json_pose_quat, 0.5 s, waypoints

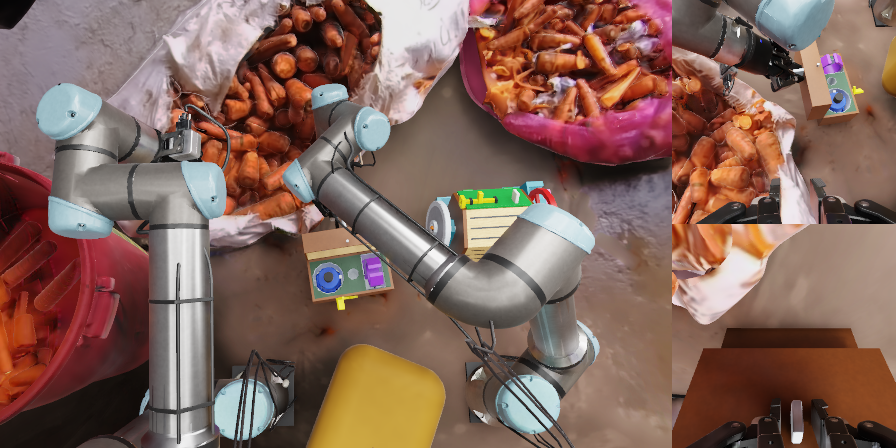R 405 79 167, -70 -11 -71, 15 -99 0, 29. L 431 344 408, 0 -35 -94, -100 0 0, 28. Camera 136 112 1256, 24 -1 -97, -2 -100 1
{"right": {"position": [0.405, 0.079, 0.167], "rotation": [0.030, 0.922, 0.067, -0.381], "gripper": 0.029}, "left": {"position": [0.431, 0.344, 0.408], "rotation": [0.124, 0.696, -0.695, 0.127], "gripper": 0.028}}

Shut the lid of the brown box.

{"right": {"position": [0.400, 0.079, 0.172], "rotation": [0.029, 0.919, 0.068, -0.387], "gripper": 0.028}}
